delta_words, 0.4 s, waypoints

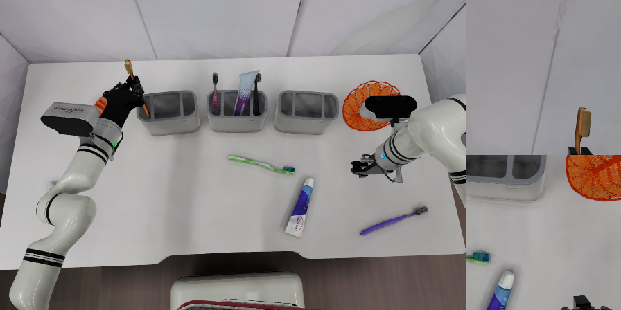R 314 765 196, -1 100 1, 100 1 2, 0. L -223 668 385, 20 29 94, 97 -18 -16, 8. Camera 877, 1 95 30, 100 -1 0

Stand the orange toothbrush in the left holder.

R right 0 L down 63 near 4 tipaway 0 close 8
